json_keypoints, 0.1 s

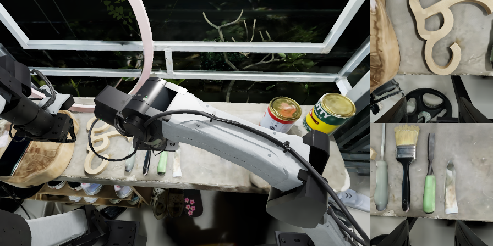R 223 132 188, 36 8 -93, 4 -100 -8, 41. L 216 404 193, 15 7 -99, 0 -100 -7, 48. Camera -17 33 629, 56 7 -83, 6 -100 -4
{"right": {"points": [179.4, 122.2, 299.8, 221.8, 162.8, 190.8, 224.1, 101.7, 186.2]}, "left": {"points": [198.4, 395.6, 311.4, 216.3, 369.9, 190.7, 216.1, 437.4, 195.3]}}

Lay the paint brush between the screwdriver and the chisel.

{"right": {"points": [179.0, 122.1, 301.0, 220.9, 164.1, 192.0, 223.3, 101.5, 186.9]}, "left": {"points": [198.6, 395.9, 311.3, 216.4, 370.1, 190.6, 216.2, 437.8, 195.2]}}
